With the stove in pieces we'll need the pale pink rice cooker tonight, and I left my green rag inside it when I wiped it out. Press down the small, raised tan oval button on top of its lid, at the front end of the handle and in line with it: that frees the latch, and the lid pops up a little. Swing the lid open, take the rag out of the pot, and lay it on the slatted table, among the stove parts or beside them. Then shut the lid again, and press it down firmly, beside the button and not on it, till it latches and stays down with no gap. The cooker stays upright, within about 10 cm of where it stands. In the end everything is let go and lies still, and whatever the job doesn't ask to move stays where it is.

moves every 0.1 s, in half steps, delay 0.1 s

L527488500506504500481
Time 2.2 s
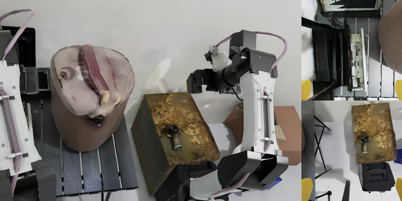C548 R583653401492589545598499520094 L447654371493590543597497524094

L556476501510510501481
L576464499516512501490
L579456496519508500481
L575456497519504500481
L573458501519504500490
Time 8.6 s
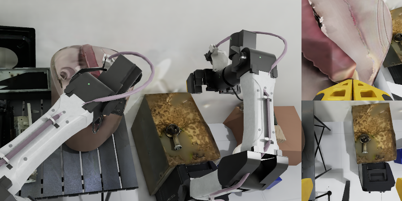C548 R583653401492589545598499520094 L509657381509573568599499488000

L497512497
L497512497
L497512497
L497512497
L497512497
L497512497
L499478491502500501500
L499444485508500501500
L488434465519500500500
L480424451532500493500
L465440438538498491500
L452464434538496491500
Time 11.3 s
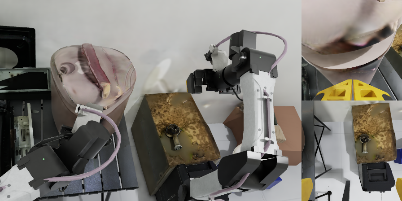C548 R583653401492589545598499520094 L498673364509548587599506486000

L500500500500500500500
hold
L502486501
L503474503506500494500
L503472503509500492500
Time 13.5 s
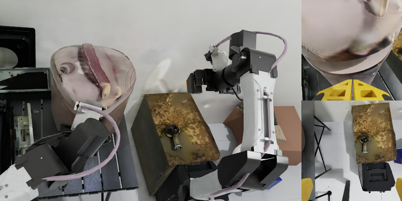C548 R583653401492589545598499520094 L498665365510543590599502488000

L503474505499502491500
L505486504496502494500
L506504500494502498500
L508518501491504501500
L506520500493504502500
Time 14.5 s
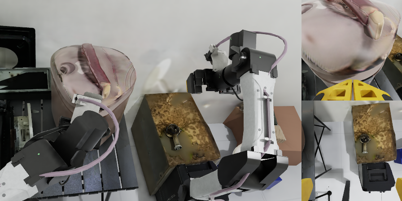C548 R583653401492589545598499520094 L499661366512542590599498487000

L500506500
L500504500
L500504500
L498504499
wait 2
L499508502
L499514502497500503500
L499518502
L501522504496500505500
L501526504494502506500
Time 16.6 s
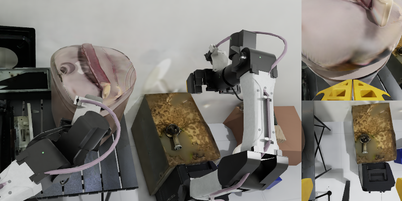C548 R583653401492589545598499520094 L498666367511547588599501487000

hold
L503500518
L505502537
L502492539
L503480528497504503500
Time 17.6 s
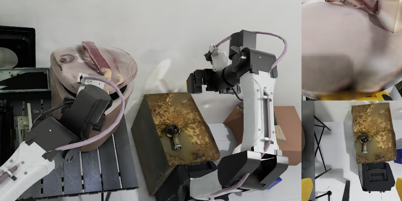C548 R583653401492589545598499520094 L497653377509548587599501489000

L493384546508504496500
L493390554509504497500
L492396558509504497500
L489402566511504497500
L486406569511502497500
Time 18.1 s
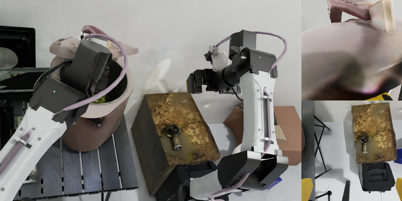C548 R583653401492589545598499520094 L494635390507547588600501491000

L481404578513502498500
L478408587513502498500
L477422583513502500500
L480436575511504499500
L483442566511504499500
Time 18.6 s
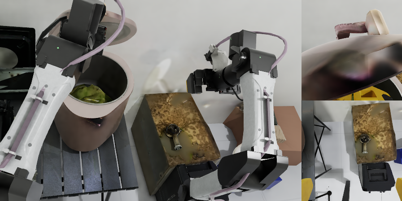C548 R583653401492589545598499520094 L488622409505541591600501495000

L482446568511502499500
L480452569511502499500
L485462554509502499500
L483466553509502499500
L483464560511500497500
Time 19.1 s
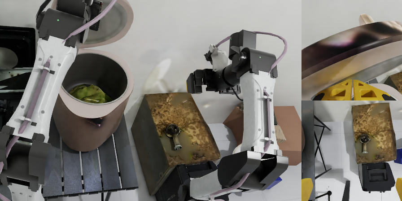C548 R583653401492589545598499520094 L484617423504538592600501495000

L494480517501500498514
L512500468492502499511
L522500438490502499507
L529498423490502499513
L534506414485500500513
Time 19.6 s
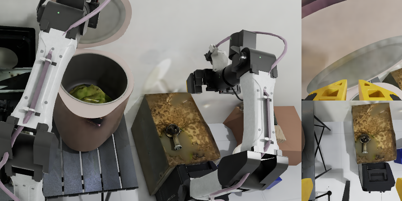C548 R583653401492589545598499520094 L484620422505546589600501494017

L526512424484496497507
L524530438480494498517
L522546446475494498517
L520542456478494497509
L519546466478492497519
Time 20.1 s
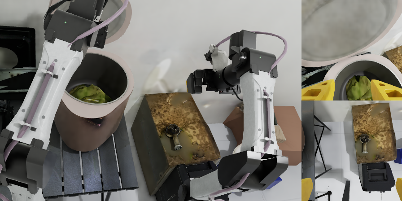C548 R583653401492589545598499520094 L491630409506562579600502492040

L522552471475492498519
L518546476477492499509
L519554485477494499518
L518560489475494498518
L520564490475494500510
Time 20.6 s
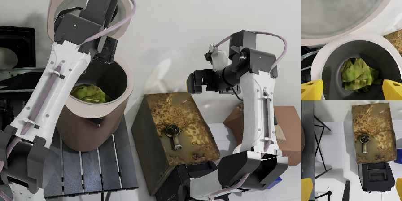C548 R583653401492589545598499520094 L494640404505573568600501492075

L515544492481494500500
L514536494485494500518
L511530493487494500518
L511532491485494500509
L511532493485494500500
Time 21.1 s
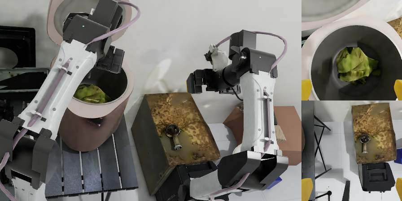C548 R583653401492589545598499520094 L497647403504580559600500493093

L510528495487496500500
L512524495489496501500
L513522494490496499500
L513522494492496499500
L511520493492496499500
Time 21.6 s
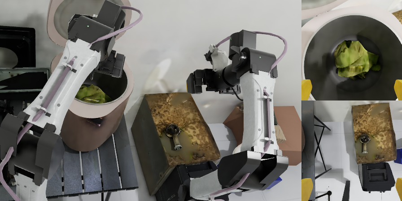C548 R583653401492589545598499520094 L498651403503584554600500494093

L508516494494496500500
L506510496494496500500
L506510496
L505506497
L507502498
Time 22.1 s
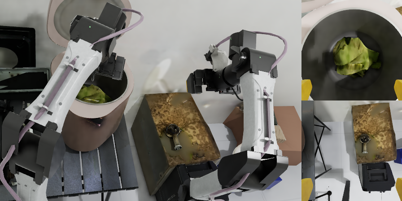C548 R583653401492589545598499520094 L498654402503586552600501494093

L504498499
L502496501
L497494501
L497492501
L499492502
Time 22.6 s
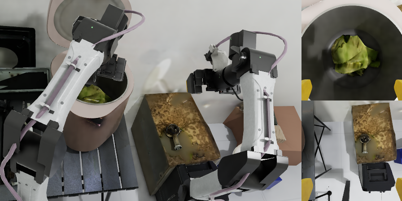C548 R583653401492589545598499520094 L499654402502586551600500495093

L499492502
L499494502
hold
hold
hold
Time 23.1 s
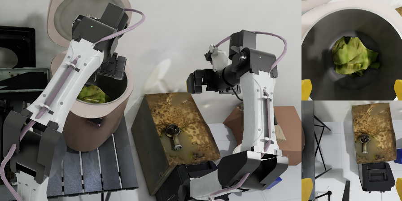C548 R583653401492589545598499520094 L499653402502586552600500496093

L499530510489502501500
L500558519479502501500
L503574524473502500500
L501582523473502498500
L497578522478502497500
L498572518480502496500
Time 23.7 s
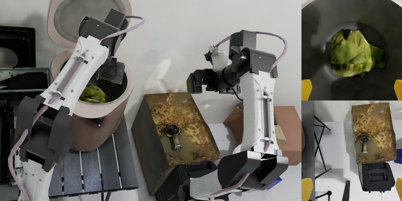C548 R583653401492589545598499520094 L500666406500593538600502496093

L500586515480504496500
L499598510480504498500
L497598503480504498500
L497598503482502498500
L497598503484502497500
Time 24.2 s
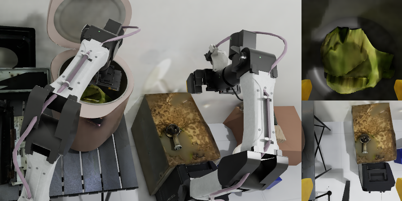C548 R583653401492589545598499520094 L500682410499595530600502496093

L496586501484502497500
L493578496486502498500
L494570498490502497500
L493570489492502498500
L492572480492504498500
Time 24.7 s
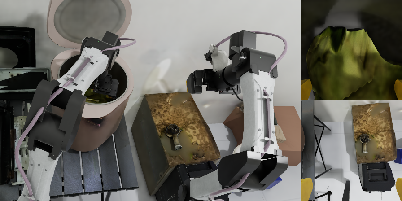C548 R583653401492589545598499520094 L500694412500596527600501496093

L490556478490502499500
L487540475489502501500
L487538475487502500500
L487538475487502500500
L487538475487502502500
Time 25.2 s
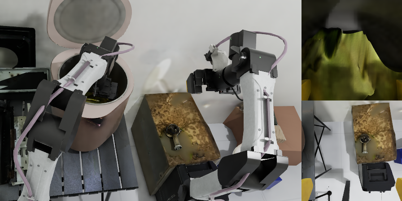C548 R583653401492589545598499520094 L501697412502595530600500496093

L487538475487502502500
L487536475487502502500
L487536475487502502500
L487536475485502501460
L487536475485502501460
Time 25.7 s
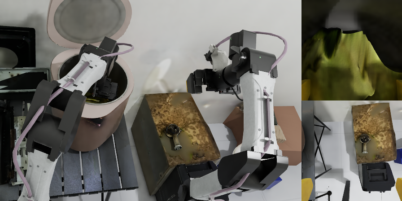C548 R583653401492589545598499520094 L501696413503595531600498496080

L485542476484502503460
L487556475482502505460
L495552475482502505460
L504550474480504502463
L504548474483504501464
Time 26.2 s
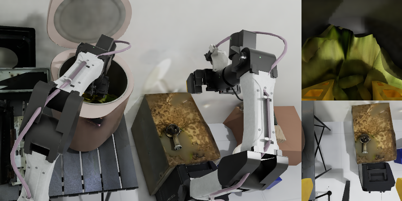C548 R583653401492589545598499520094 L498695413501594533600500497037

L504548474483504501464
L503510472485504501490
L504470468489504501490
L506434468494504500490
L511396487507504498490
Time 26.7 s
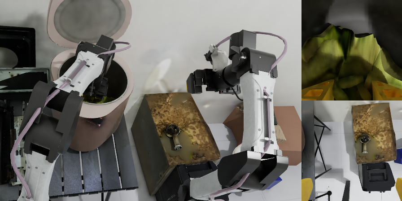C548 R583653401492589545598499520094 L497694407498597522600502497037

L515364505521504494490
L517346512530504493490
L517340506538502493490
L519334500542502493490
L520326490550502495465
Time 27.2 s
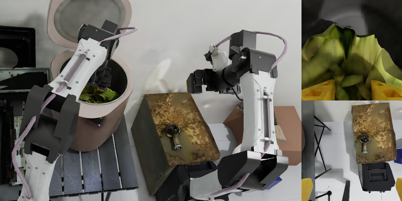C548 R583653401492589545598499520094 L499675406500596528600502495000

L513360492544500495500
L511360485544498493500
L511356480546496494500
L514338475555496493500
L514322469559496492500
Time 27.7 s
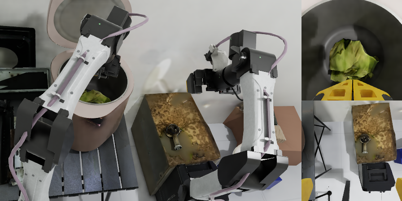C548 R583653401492589545598499520094 L503653403502587550600502492000

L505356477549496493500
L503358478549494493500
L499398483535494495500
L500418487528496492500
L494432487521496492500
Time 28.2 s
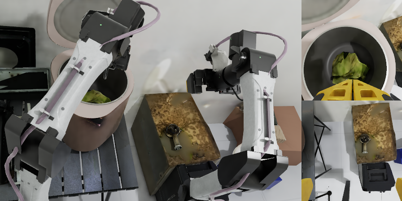C548 R583653401492589545598499520094 L505641401501578562600504493000

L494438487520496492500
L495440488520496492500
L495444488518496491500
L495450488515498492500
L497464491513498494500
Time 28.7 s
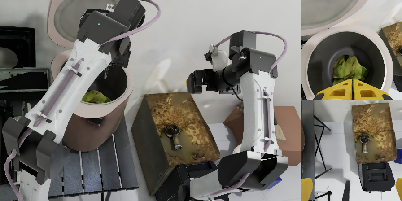C548 R583653401492589545598499520094 L504635400502574567600502495000

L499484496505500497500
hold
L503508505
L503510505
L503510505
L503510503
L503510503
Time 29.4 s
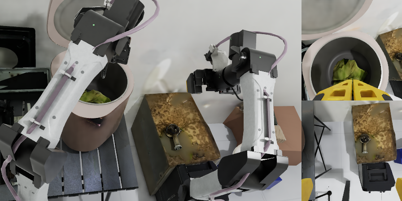C548 R583653401492589545598499520094 L504632399503572570600500495000

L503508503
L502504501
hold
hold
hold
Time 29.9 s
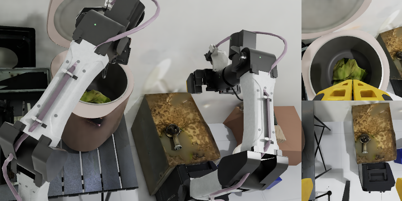C548 R583653401492589545598499520094 L504633400503573569600501495000

L496528507492500499524
L491558514483500501524
L494558513483502501515
L490574518479502501524
L488582519477502501524
L489570515481502500512
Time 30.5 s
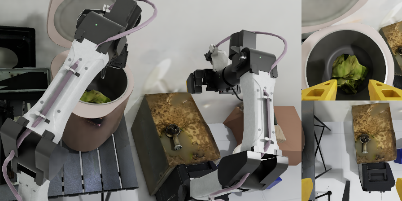C548 R583653401492589545598499520094 L503642402502578562600500496046

L491572516479502500524
L491566514481502500524
L489568513481502500512
L491554510483502501500
L491548508485504501525
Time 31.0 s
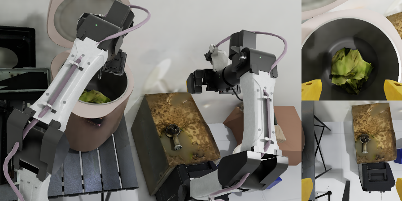C548 R583653401492589545598499520094 L501652404502585553600500496069

L491544508487502500525
L490544505487502500512
L490544505487502500500
L492540506487502500500
L492538506489502501500
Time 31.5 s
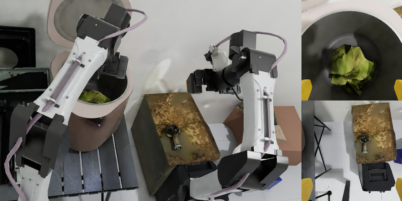C548 R583653401492589545598499520094 L501657405502587549600500496093

L492538506489502501500
L491538503489502501500
L492534504491502501500
L493528502492502499500
L493524502494502500500
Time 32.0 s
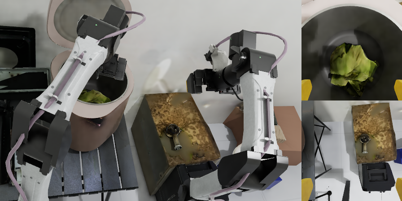C548 R583653401492589545598499520094 L500660406502589546600500495093

L493522502
L493522502
L493520502
L494516500
L498510499
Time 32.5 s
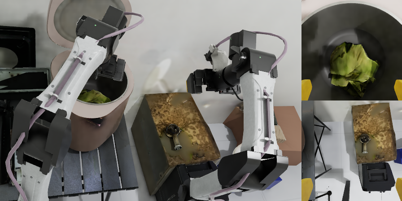C548 R583653401492589545598499520094 L499662406502590545600500495093

L500506500
hold
hold
hold
L502506501494486492500
L504514499490472486500
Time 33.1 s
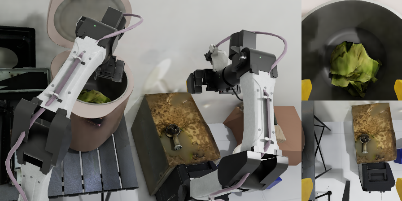C548 R583653401492589545598499520094 L499663406502590544600500495093

L508518501486460479500
L510510503487454475500
L511500504490450474500
L511498504490448472500
L513500506490448472500
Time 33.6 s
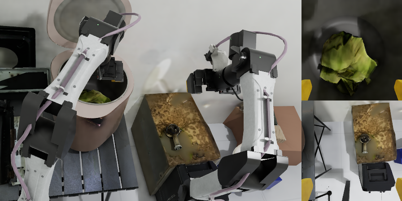C548 R583653401492589545598499520094 L501669406503595532598490519093

L513502504490446472500
L513504504488446473500
L514504502488448473500
L513504504488448473500
L513504504488448473500
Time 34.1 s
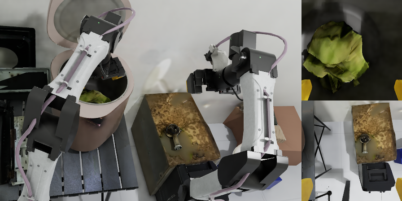C548 R583653401492589545598499520094 L502674406508597524585481549093

L514504502488448473500
L514504502486448472500
L514506502485448474500
L514510502483448474500
L515514500483448475500
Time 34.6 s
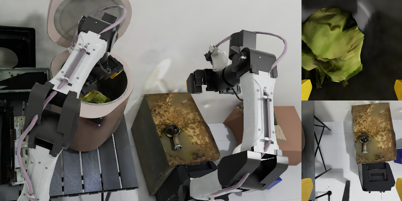C548 R583653401492589545598499520094 L504677406515597518564476573093

L515518500481448475500
L513540498476456482500
L510564495471466491500
L506574494471478499500
L504568493474486502500
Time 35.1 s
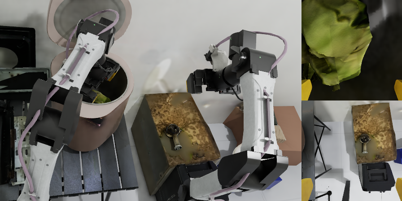C548 R583653401492589545598499520094 L505686406520598508543484589093

L504544495482490503500
L504546493484494503500
L502544492486494506500
L503546490486496506500
L502542492487496506500
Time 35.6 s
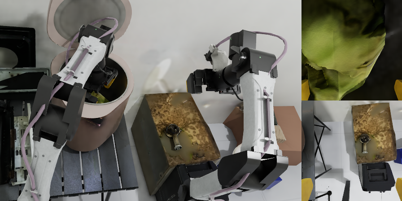C548 R583653401492589545598499520094 L506691405521598502540490591093

L500542494489498507500
L499542497491498510500
L499542497491500510500
L499546497491500510500
L499550497490500511500
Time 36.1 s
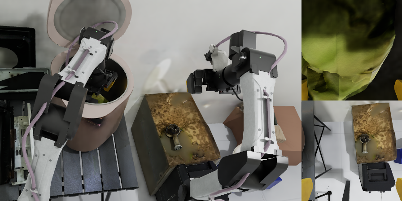C548 R583653401492589545598499520094 L506693405521598499540492592093

L497552497490500511500
L497550497490500511500
L495548496490500511500
L495548496490500511500
L495548496490500511500
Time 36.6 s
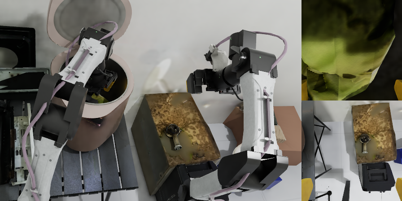C548 R583653401492589545598499520094 L506694405521598500539492592093

L495548496490500511500
L495548496490500511500
L495548496490500511500
L495548496490500511500
L495548496490500511500
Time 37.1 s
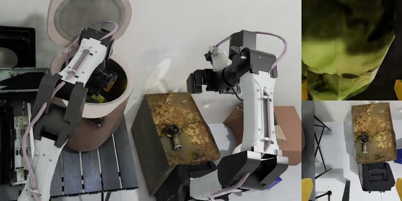C548 R583653401492589545598499520094 L506694405521598500539492592093

L495548496490500511500
L495548496490500511500
L495548496490500511500
L495548496490500511500
L500500500500500500500
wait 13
L501510498
L499514496
L498520493
L498520493497500501460
L498520493497500503460
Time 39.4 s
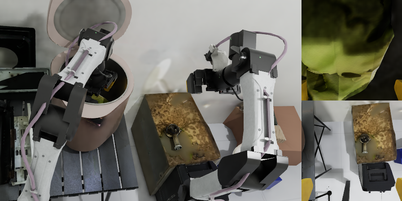C548 R583653401492589545598499520094 L506694404521598500539491592075

L502518501497500501460
L501514504499500504460
L500516506499500504460
L500524506497500503470
L502522507497500503470
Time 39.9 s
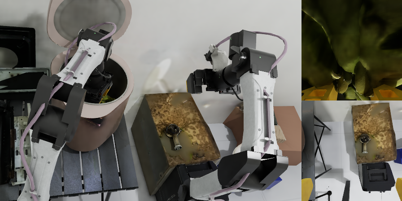C548 R583653401492589545598499520094 L506693403522598500539491591031

L503522505497500503470
L501522504
L501522504
L501522504
L503522505
L503522505
L501522504
L503522505
L501522504
L503522505
L503522505
L503522505
L501522504
L501522504
L501498509503500503490
L501474515510500503490
L503442518518500502490
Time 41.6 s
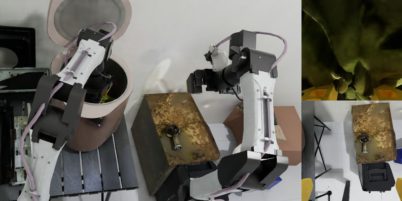C548 R583653401492589545598499520094 L506693403522598501539490591031

L502412520526500498490
L504384514536500499490
L503360505544502500490
L503338499552504502490
L501328498559506506490
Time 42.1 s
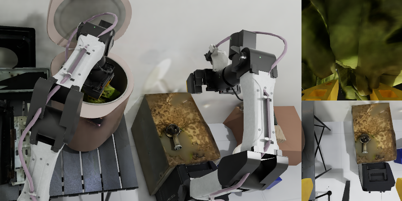C548 R583653401492589545598499520094 L506680407522596516539476589031

L504332493558508508490
L504338489558510510490
L506338483556512510490
L507332479556516508490
L509328473557518506490
